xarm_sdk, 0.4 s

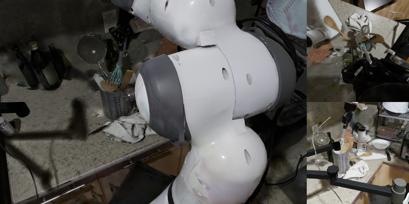R 380 430 340, -8 25 -97, -91 37 17, 19. Camera -206 -2 874, 58 31 -76, 47 -88 0
arm.set_servo_cartesian([379.8, 429.6, 340.3, 170.1, 11.2, -114.2])
arm.set_gripper_position(180)

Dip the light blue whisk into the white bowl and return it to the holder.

arm.set_servo_cartesian([381.8, 435.1, 322.4, 170.4, 11.3, -112.7])
arm.set_gripper_position(0)
